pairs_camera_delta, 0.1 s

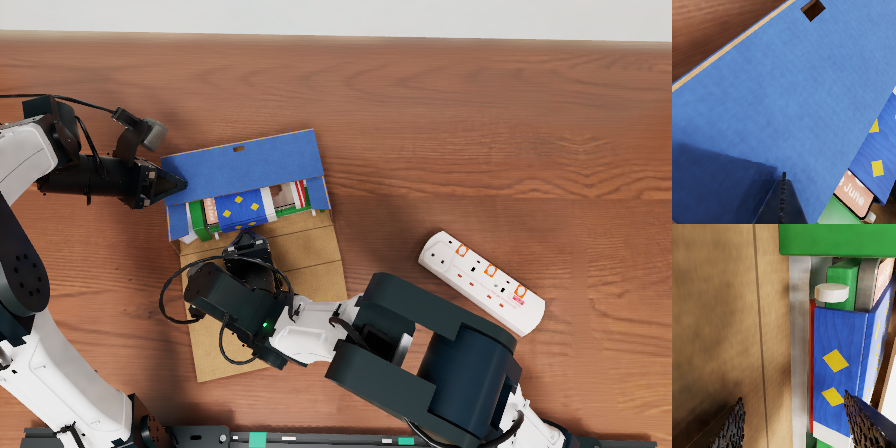R -137 36 762, -20 -55 81, -20 -79 -58, 51. L -255 -63 758, 68 2 74, 69 35 -64, 0. Camera 750, -1 -39 -92

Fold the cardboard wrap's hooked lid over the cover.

R: position x=-2 y=-20 z=-18 rotation rx=+4.6 ry=-2.1 rz=+2.9 grip=+1 | L: position x=-1 y=+1 z=+2
